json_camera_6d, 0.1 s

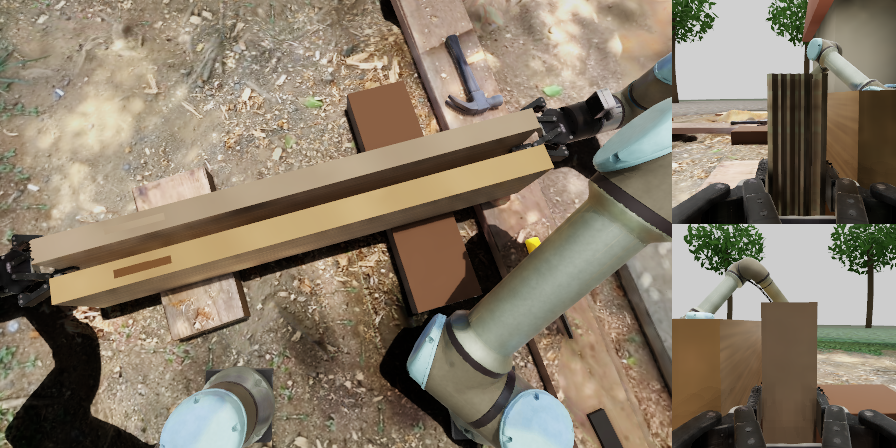R 359 -174 783, -96 26 -6, -27 -94 23, 44. L -504 63 724, 96 -28 8, 29 93 -22, 44. Camera 858, 0 -24 -97
{"right": {"position": [0.359, -0.174, 0.783], "rotation": [0.001, -0.234, -0.972, -0.267, -0.937, 0.226], "gripper": 0.044}, "left": {"position": [-0.504, 0.063, 0.724], "rotation": [0.014, -0.232, -0.973, 0.287, 0.933, -0.218], "gripper": 0.044}}

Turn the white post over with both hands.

{"right": {"position": [0.360, -0.170, 0.784], "rotation": [0.000, -0.241, -0.971, -0.267, -0.935, 0.232], "gripper": 0.004}, "left": {"position": [-0.502, 0.068, 0.726], "rotation": [0.005, -0.241, -0.970, 0.286, 0.930, -0.230], "gripper": 0.004}}
